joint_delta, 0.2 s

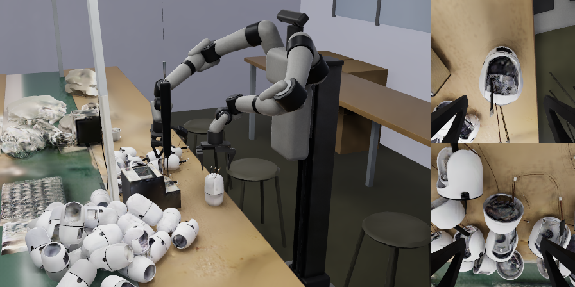R joints -60 41 -69 -79 -48 -40 -61, 468 -205 121, 8 -16 -98, 22 96 -14, 89. L joints -55 45 -84 -129 -31 66 -73, 330 89 140, 4 13 -99, -97 24 -1, 89. Camera 930 1692 857, -33 -88 -34, -94 35 0

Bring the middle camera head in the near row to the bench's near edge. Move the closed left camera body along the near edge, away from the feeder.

R508492503512483492511501 L484482481511490513490501
